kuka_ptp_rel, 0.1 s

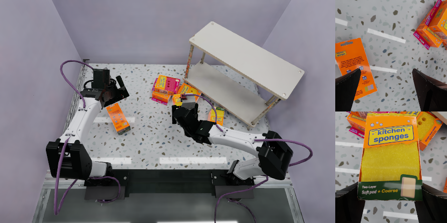R joints 56 83 49 -5 42 28, 292 -57 150, 88 10 -47, 11 -99 -1, 67. L joints -5 80 67 -37 3 -29, 355 251 188, 63 -10 -77, 27 -90 34, 87. Camera -139 44 962, 47 -3 -88, -1 -100 3

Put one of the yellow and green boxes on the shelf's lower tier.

R: PTP_REL {A1 -1.33, A2 0.81, A3 1.42, A4 -0.81, A5 0.85, A6 0.73}
R: GRIP(62.5)
L: PTP_REL {A1 0.08, A2 0.88, A3 0.36, A4 -0.75, A5 -0.39, A6 0.06}
